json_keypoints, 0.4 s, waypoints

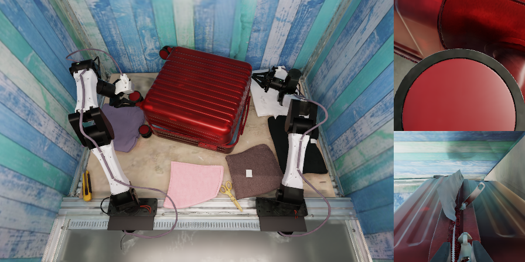R 620 -253 122, 46 89 -1, -4 1 -100, 13. L 420 318 196, 14 -66 -74, -99 -10 -10, 54. Camera -170 18 947, 50 2 -87, 0 -100 -2
{"right": {"points": [564.7, -360.0, 122.7, 620.2, -253.5, 138.6, 618.9, -253.0, 105.1]}, "left": {"points": [403.2, 397.2, 285.2, 383.7, 314.7, 192.7, 456.7, 322.0, 200.2]}}

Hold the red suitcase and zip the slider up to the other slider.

{"right": {"points": [564.6, -360.4, 122.6, 619.4, -253.5, 134.7, 618.5, -253.2, 109.3]}, "left": {"points": [401.8, 396.3, 285.2, 393.2, 314.4, 194.8, 439.9, 318.9, 198.4]}}
